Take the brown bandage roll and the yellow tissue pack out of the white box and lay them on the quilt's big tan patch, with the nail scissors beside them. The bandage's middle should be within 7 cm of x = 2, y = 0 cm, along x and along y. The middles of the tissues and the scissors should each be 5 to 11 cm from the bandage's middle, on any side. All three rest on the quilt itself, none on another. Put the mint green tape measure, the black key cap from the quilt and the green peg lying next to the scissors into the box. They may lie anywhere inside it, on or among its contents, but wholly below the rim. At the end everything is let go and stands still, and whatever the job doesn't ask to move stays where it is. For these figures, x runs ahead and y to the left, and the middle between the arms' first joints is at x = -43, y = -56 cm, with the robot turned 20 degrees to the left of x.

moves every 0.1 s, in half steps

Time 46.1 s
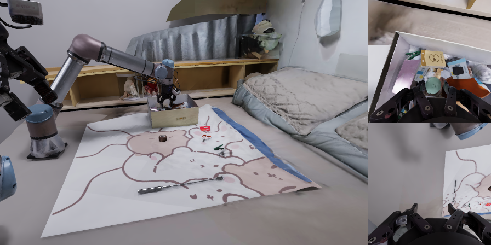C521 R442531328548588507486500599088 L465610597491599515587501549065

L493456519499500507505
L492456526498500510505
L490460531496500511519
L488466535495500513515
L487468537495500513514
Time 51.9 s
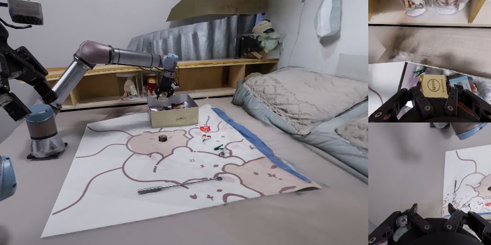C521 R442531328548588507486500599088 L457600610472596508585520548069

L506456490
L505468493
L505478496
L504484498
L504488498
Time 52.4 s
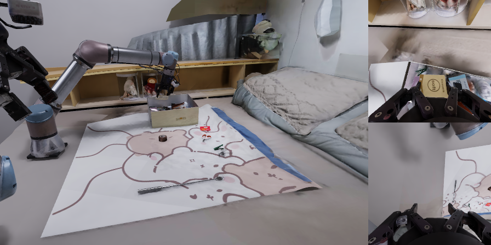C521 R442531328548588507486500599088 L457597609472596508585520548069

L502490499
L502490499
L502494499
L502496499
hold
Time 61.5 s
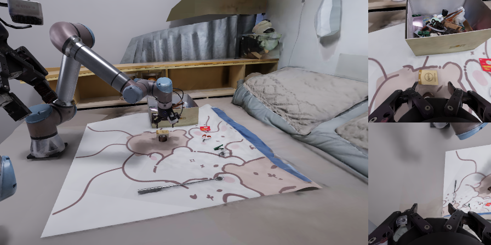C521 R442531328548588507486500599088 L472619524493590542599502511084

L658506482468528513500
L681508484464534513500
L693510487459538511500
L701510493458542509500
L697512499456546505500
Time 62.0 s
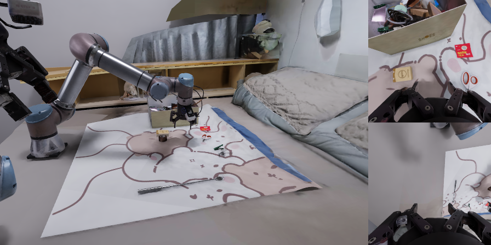C521 R442531328548588507486500599088 L499620521494596526599508492084

L687512506457546503500
L672514511460546499500
L650514517463544498500
L626514517469538495500
L599512517475532494500
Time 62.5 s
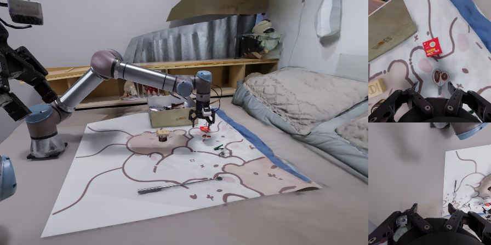C521 R442531328548588507486500599088 L524621522498600506595504468084

L569510516482524495500
L543510511488516497500
L524508508493508499500
L512508506
L504508505
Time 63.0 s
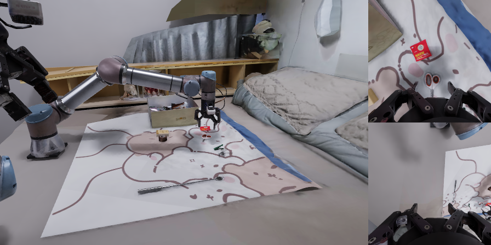C521 R442531328548588507486500599088 L531621523500600500592500461084

L502506504
L499506503
L499506503
L498504501
hold
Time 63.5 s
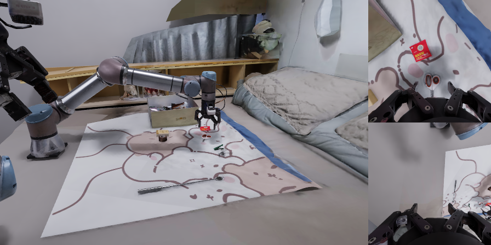C521 R442531328548588507486500599088 L531622524500600500592500461084

hold
hold
hold
L500512500500498500488
L503524501500496500488
L504532500500494500488
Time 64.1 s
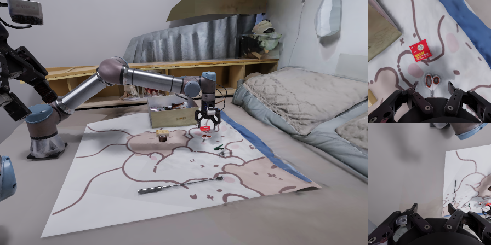C521 R442531328548588507486500599088 L531623524500600500592500461079

L504542500
L503546501
L502548499
L502546499
L500540500
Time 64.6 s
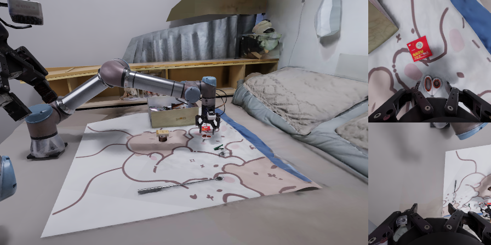C521 R442531328548588507486500599088 L531630524500600500593500463072

L500534500
L500526500
L500520500
L502514499
L502508499
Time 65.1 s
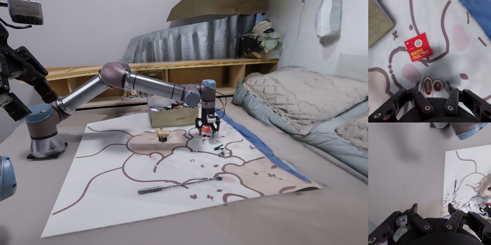C521 R442531328548588507486500599088 L531634524500600500593500463072

L502504499
hold
hold
hold
L502500499502500499460
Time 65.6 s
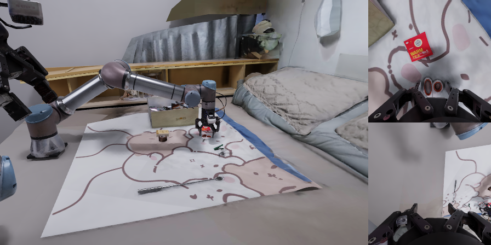C521 R442531328548588507486500599088 L531634524499600500593500463072

L502500499502500499460
L500500500500500500460
hold
L498500501500500500460
L498500501500500500460
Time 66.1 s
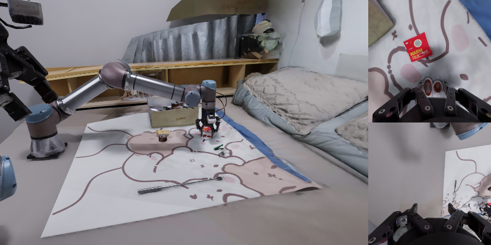C521 R442531328548588507486500599088 L532634524500600500593500463058

L498500501500500500460
hold
L498488501
L496476500
L496464500
L497454499
L497446499
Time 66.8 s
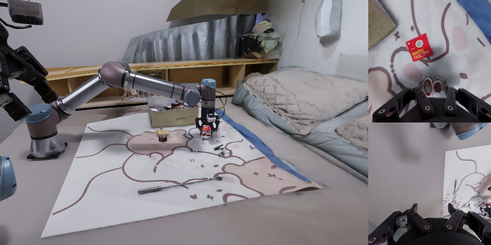C521 R442531328548588507486500599088 L531632524499600500593501463058

L500444500
L500444500
L499450498
L497458499
L499468498
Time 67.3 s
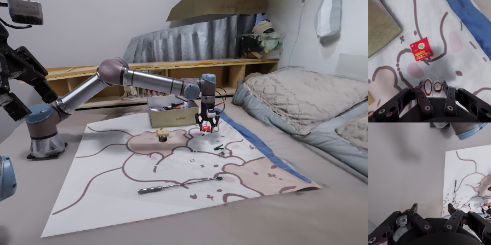C521 R442531328548588507486500599088 L530625523499600500593501463058

L500478500
L500484500
L502488499
L503490501
L503492501
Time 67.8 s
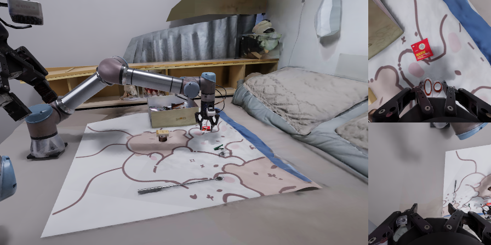C521 R442531328548588507486500599088 L530623523499600500593501463058

L503494501
hold
hold
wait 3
L495502498
L480500492500498500490
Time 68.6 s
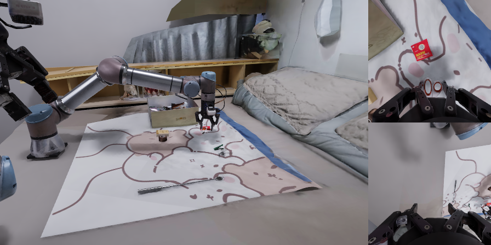C521 R442531328548588507486500599088 L531622523500600500593500463058

L461498483500496500490
L436496473500492500490
L409494463500490500490
L382496457500488500490
L359498455500488500490
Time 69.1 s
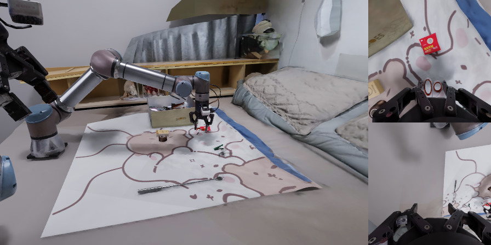C521 R442531328548588507486500599088 L520622520500600500594500467058

L342500453500488500490
L334504455500488500490
L340508461500488500490
L356510467500490500490
L387508476500492500490
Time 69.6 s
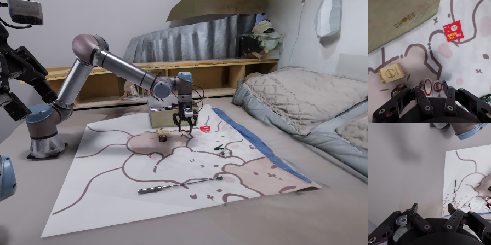C521 R442531328548588507486500599088 L497622513500600500596500473058

L424506485
L454504491
L475504494
L488504497
L495502498
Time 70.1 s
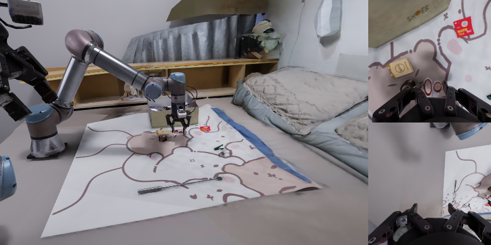C521 R442531328548588507486500599088 L490622512500600500597500474058

hold
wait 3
L499512498
L497524499
L497536499
L496546500
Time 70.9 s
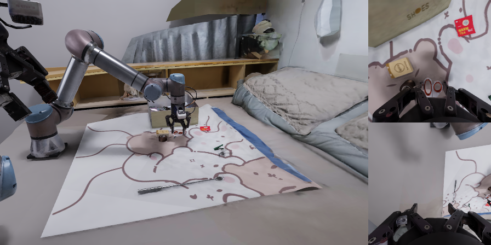C521 R442531328548588507486500599088 L490624512500600500597500474058

L496552500
L495554498
L496542500
L496536500
L497530499
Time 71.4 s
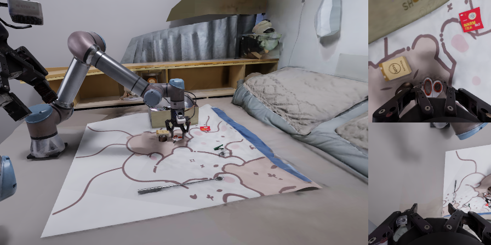C521 R442531328548588507486500599088 L489630512500600500597500474058

L498524501
L498520501
L498516501501500502514
L498512501501500502513
L500510500500500500513
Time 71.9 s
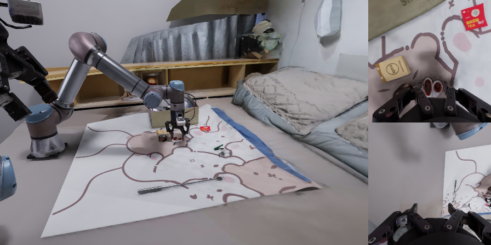C521 R442531328548588507486500599088 L489633512500600500597500474060

L500508500500500500513
L500494500498500501510
L500480500
L500468500
L501456502
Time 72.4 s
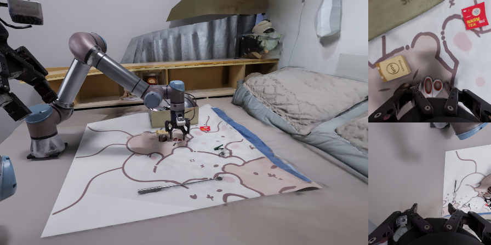C521 R442531328548588507486500599088 L489632511500600500597500475071

L501448502
L501446502
L501444502
L501446502
L503458501
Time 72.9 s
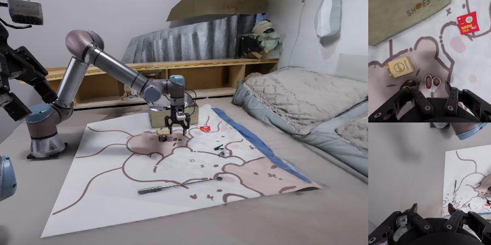C521 R442531328548588507486500599088 L489625511499600500597500475071

L503470501
L503480501
L501488502
L501490502
L501494502
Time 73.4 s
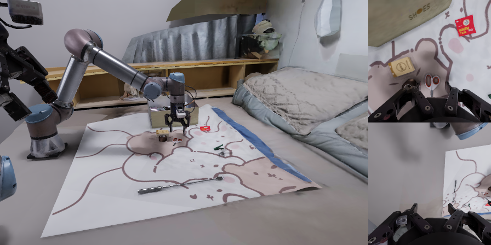C521 R442531328548588507486500599088 L489622511500600500597500475071

L501496502
hold
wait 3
L507500497502502499500
L527498492502508499500
L557494484502518499500
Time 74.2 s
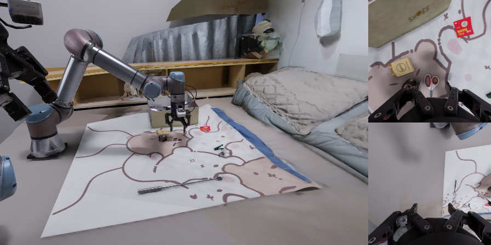C521 R442531328548588507486500599088 L490621512500600500596500474071

L591494472502532499500
L622492464502544499500
L649490451501554497500
L667490442501564497500
L678492433501570497500
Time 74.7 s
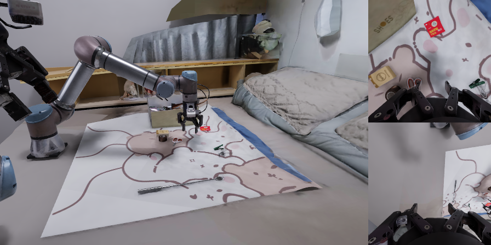C521 R442531328548588507486500599088 L509619506502600500588499452071

L679494425501574497500
L672498420503576496500
L658502418503576496500
L641504419503574496500
L621508424503568496500
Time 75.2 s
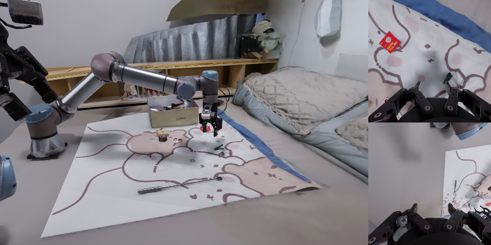C521 R442531328548588507486500599088 L532618496504600500566498425071

L599510433503560496500
L575510444502550499500
L553510457502536499500
L533510471502524499500
L517510481500514500500
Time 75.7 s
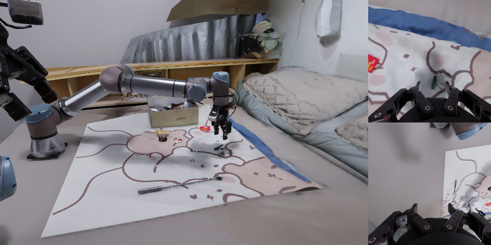C521 R442531328548588507486500599088 L546618487505600500543498410071

L508508489500508500500
L504508494
L500508496
L498508496
L498506496
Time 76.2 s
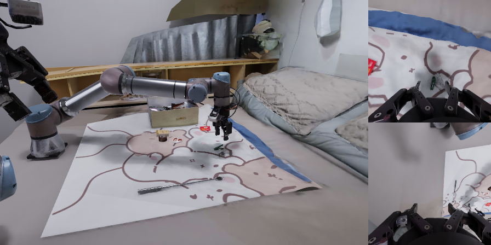C521 R442531328548588507486500599088 L546619486506600500540498409071

L499506498
L499504498
hold
hold
hold
hold
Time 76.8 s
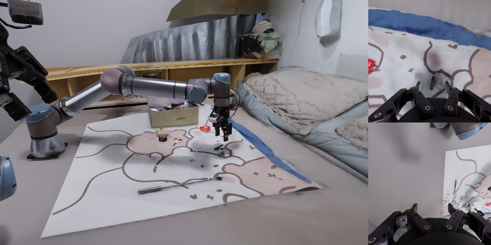C521 R442531328548588507486500599088 L546619486505600500540498408071

L504510498503514496467
L506520495503530492467
L506520495503530492467
L508522494503530492490
L508524494503528492471
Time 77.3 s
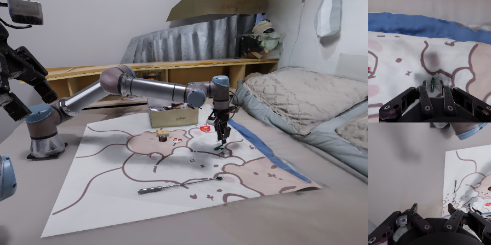C521 R442531328548588507486500599088 L547623485508600500530498404039

L509530496501520493486
L509536496502514495488
L508530498500508496489
L506528499
L504528500
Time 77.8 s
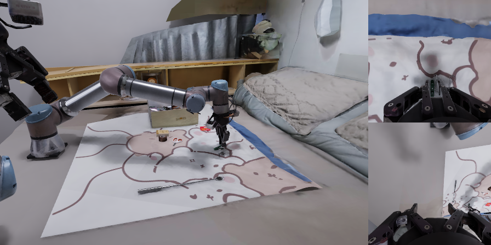C521 R442531328548588507486500599088 L548628485510599500523498403027

L503524501
L503518501
L501512502
L501508502
L501504502500500500473
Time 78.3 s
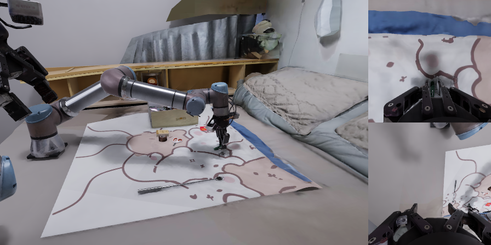C521 R442531328548588507486500599088 L548630485510599500522498403027

L501502502500500500473
L501502502500500500473
hold
L501500502500500500488
L501498502500500500489
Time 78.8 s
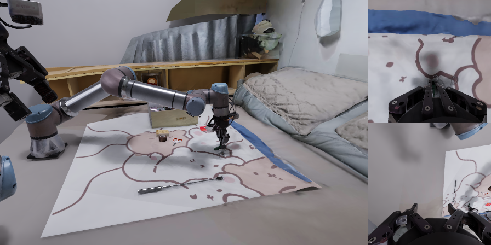C521 R442531328548588507486500599088 L548630485510599500522498403011

L498488501500500500489
L496476502500500500489
L495464503
L495452503
L495444503
L495442503
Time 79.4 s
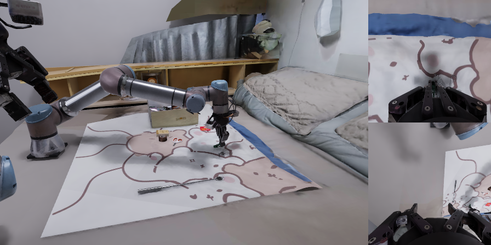C521 R442531328548588507486500599088 L548627485510600500522498403011

L495442503
L495442503
L495446503
L495450504
L495462504
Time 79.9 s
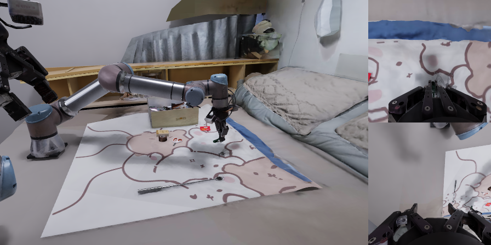C521 R442531328548588507486500599088 L547620486510600500522498403011

L496472502
L498480501
L500486500
L500490500
L500490500
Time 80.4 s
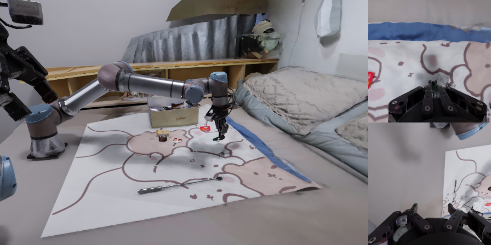C521 R442531328548588507486500599088 L546618486510599500522498403011

L500490500
L499492498
L499496498
hold
hold
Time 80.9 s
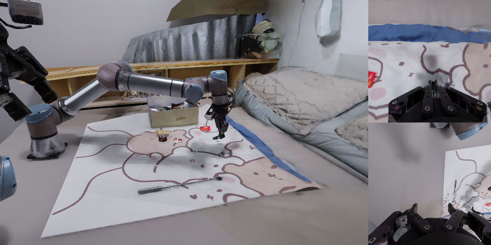C521 R442531328548588507486500599088 L546616486511599500522497403011

L500504500
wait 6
L500504500
hold
hold
hold
hold
hold
L494492525500494500490
L475472592500476500490
L441444692501450502490
